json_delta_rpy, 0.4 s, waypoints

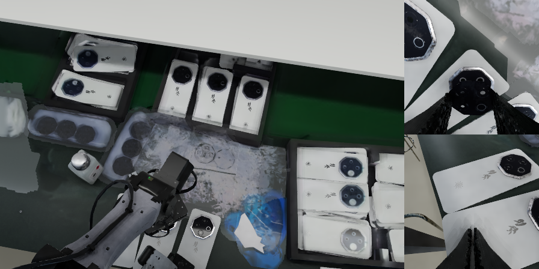R 135 126 15, 35 71 -61, 90 -43 1, 6. L 240 113 35, 0 0 -100, 60 -80 0, 47. Camera 102 3 951, 36 5 -93, 15 -99 0

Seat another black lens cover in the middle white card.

{"right": {"position": {"x": -1.5, "y": -0.8, "z": -1.8}, "rotation": {"roll": -1.1, "pitch": 0.7, "yaw": 0.5}, "grip": 0.05}, "left": {"position": {"x": -0.4, "y": 0.2, "z": -14.3}, "rotation": {"roll": -0.2, "pitch": -0.2, "yaw": 0.0}, "grip": 0.38}}
